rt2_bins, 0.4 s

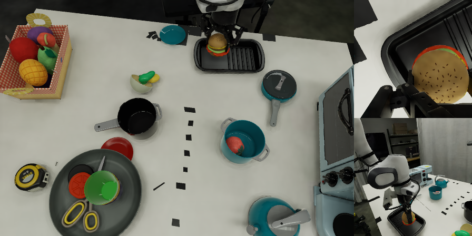R 404 -98 75, 0 1 -100, 49 87 1, 68. Camera 969 -234 676, -43 0 -90, -1 100 0

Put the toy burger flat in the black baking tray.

0 128 127 113 128 127 128 173
